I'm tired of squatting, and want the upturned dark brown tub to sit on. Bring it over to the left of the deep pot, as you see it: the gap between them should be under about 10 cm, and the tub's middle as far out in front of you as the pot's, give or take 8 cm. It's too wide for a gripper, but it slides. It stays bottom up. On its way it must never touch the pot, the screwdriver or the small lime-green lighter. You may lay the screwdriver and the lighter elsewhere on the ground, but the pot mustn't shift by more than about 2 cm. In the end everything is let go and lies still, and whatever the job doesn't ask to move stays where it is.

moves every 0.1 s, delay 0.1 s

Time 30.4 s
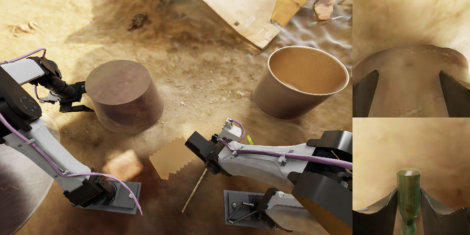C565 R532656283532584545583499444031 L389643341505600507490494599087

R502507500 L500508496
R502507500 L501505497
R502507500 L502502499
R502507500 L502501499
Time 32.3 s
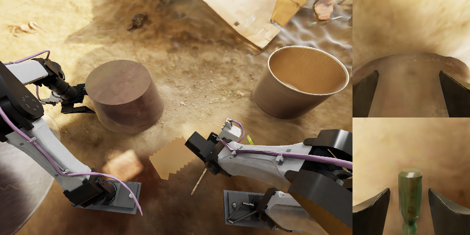C565 R533656282533584543583496444058 L389646341501600503487497599087

R499459507501500504511 L537485511503504496500
R494468512502500505506 L532485509503503495500
R498468512500498506510 L533482507503503495500
R507467506495496505509 L534478507503502495500
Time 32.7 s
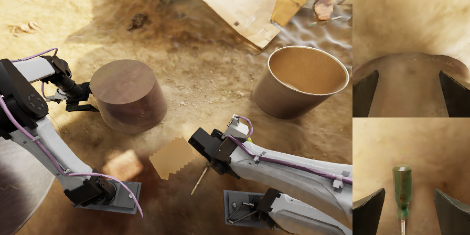C565 R534647282532584543582498443071 L393646342500600502489498599087

R505471507496496506505 L532478507504502495500
R504468509496493507509 L535477507504503495500
R510467504492491507509 L537477507505503495500
R508470505494492506505 L535478507505503495500
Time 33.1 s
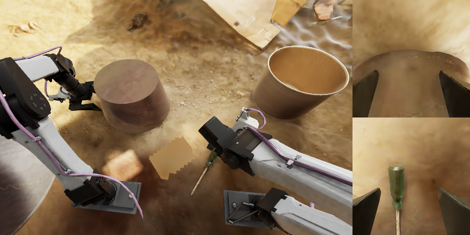C565 R539638282529588538583497444084 L397645343500600501488499599087

R499480507498492505500 L541478508505503494500
R495491506499494503500 L546478509505504494500
R496494504499497502500 L555477509505504494500
R497494505 L562477510506504493500
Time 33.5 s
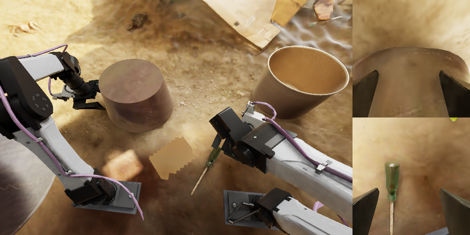C565 R541634282524590536586497449086 L403644343498600500487499599087

R497493506 L567477510506504493500
R497493506 L568476510506503493500
R497493507 L553477509506503492500
R497493507 L552476508506502492500
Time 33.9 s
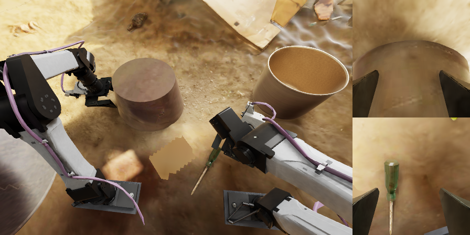C565 R541634281524590535586497450086 L417643345498600501489499599087

R497493507 L554475508505502493500
R497493507 L548476507505502493500
R497493507 L556474507505503490500
R497493507 L560472508506503488500
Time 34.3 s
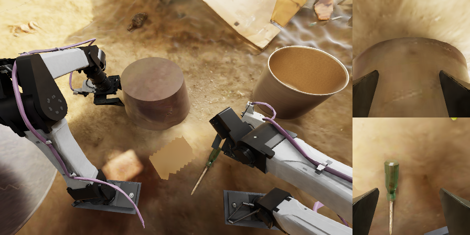C565 R541633282524591535586497450086 L426642347497600501488498599087

R498495506 L552472507506503489500
R499497503 L558470508506504487500
L563468509506504485500
L556469510507504486500
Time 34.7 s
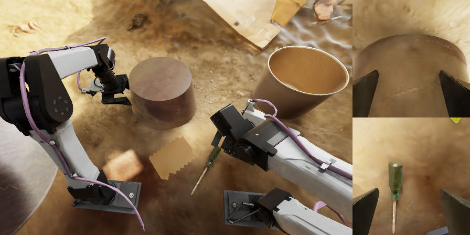C565 R540632283522591536587498450086 L436641347498600501487499599087

L562467512507504484500
L567466513507504483500
L558467513507504484500
L564468513507504483500
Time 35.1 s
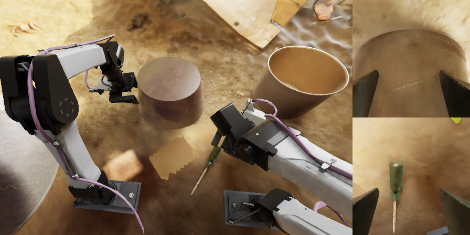C565 R540632283522591536587499450086 L445639348501600502489498599087

L566469513506503482500
L557471512506503484500
L562473511504503483500
L565475511503503482500
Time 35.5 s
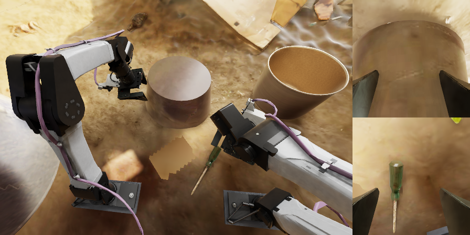C565 R540632283522591536587499450086 L456636350507600504492496600087

L557476510503502484500
L563474509504503483500
L568473509503503482500
L561474508503503483500
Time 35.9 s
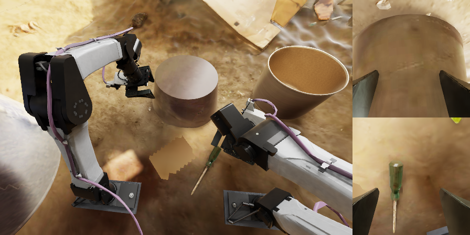C565 R540632283522591536586499450086 L465635353511599505493496600087

L566473506503504481500
L570472505502504481500
L563474504502505482500
L569472503502505481500
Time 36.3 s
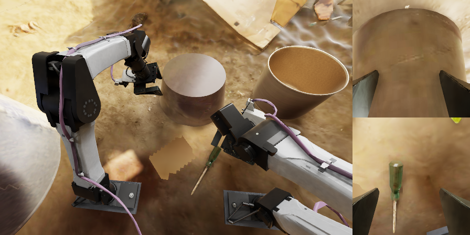C565 R540632283522591536586499450086 L474633355515599506493495600087

L572471501502506481500
L565474500501506482500
L568474497500506482500
L569472497500506483500
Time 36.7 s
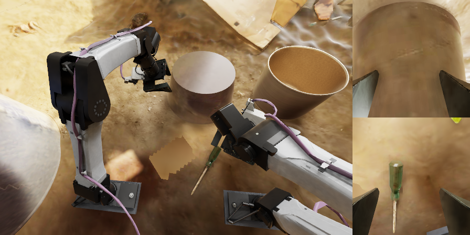C565 R540632283522591536586499450086 L485632358521598507493494600087

L570471496501507484500
L570470495501507485500
L555471493501506486500
L540473493501506486500
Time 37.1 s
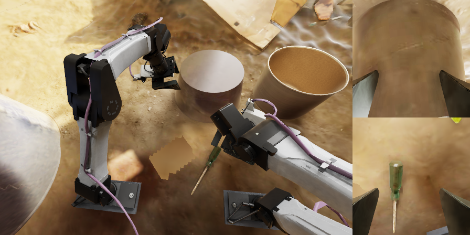C565 R540632283522591536586499450086 L494630360523597507494494600087

L517475493501506487500
L502475494501506487500
L491475494501506487500
L490472496502506490500
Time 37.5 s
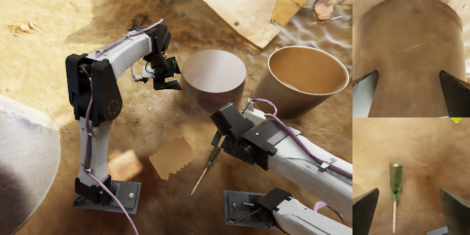C565 R540632283522591536586499450086 L493632357528596503496498600087

L488467501505505492500
L486465504507503493500
L485467504507502494500
L487468505507502495500
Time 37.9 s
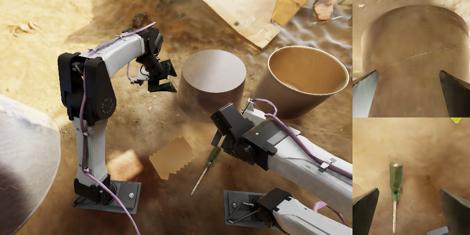C565 R540632283522591536586499450086 L489632356531595501498500600087

L490469506507502495500
L493470505507502495500
L493470504507501496500
L494469504507501496500
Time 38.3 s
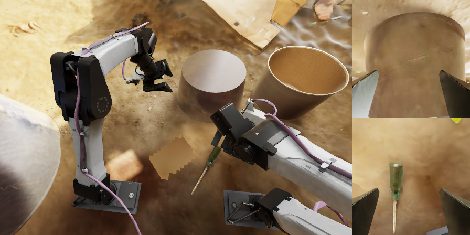C565 R540632283522591536586499450086 L484632356532595500499500600087

L494469505508501496500
L493469506508501496500
L496470506507501496500
L499470506507501496500
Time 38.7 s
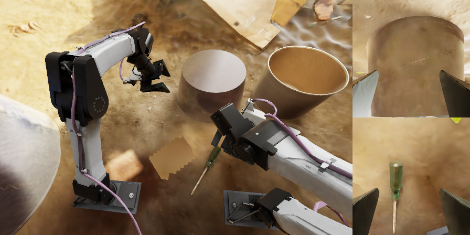C565 R540632283522591536586499450086 L481631356531595501499500600087

L502470506507501496500
L503470505507501496500
L503470506507501496500
L502470506507501496500
L502470506507500496500
L503470506507500496500
L503470506507500496500
L503470506507500496500
L503470506507500496500
L503470506507500496500
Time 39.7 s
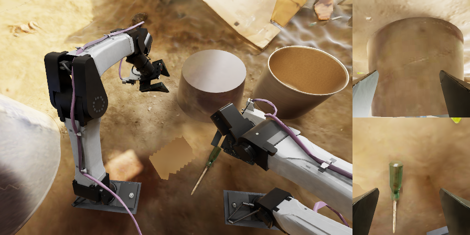C565 R540632283522591536586499450086 L481630356532595501500499600087

L502473505506500496500
L501482504504500497500
L500492503
L500498503
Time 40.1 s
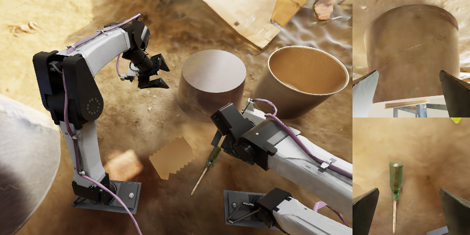C565 R540632283522591536586499450086 L482624357534594505499494600087

L500498503
L500498503
L500498503
L500498503
L500498503
L500498503
L500499503
hold
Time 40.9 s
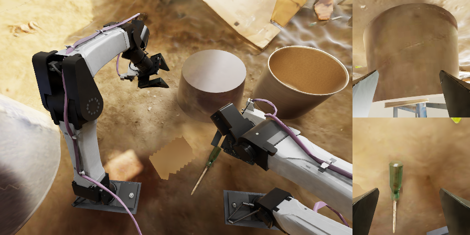C565 R540632283522591536586499450086 L482624358535593506499494600087

hold
hold
hold
hold
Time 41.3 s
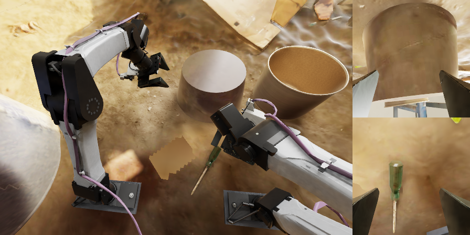C565 R540632283522591536586499450086 L482623358535593506499493600087

hold
hold
L500502499
L500502499
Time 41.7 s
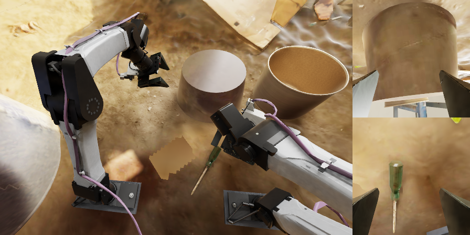C565 R540632283522591536586499450086 L482623358535593507500493600087

L500502499
L500502499
L500502499
L500502499
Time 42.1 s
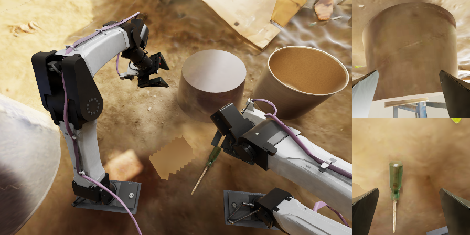C565 R540632283522591536586499450086 L482623358535593507500493600087

done
